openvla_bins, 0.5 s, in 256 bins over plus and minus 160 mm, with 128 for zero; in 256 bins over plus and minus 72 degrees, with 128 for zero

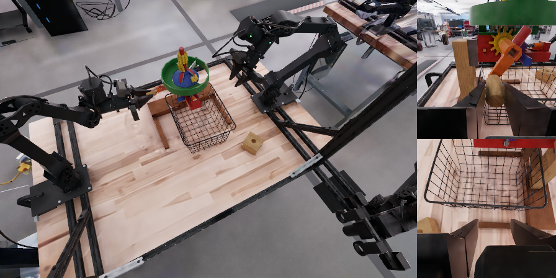R 103 -230 784, -53 63 57, -46 -78 43, 36. L -233 -174 775, 91 -31 29, 41 80 -44, 19. Camera 774, 1 -50 -87

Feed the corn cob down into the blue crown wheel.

128 128 128 128 128 128 117 123 110 117 129 129 128 0
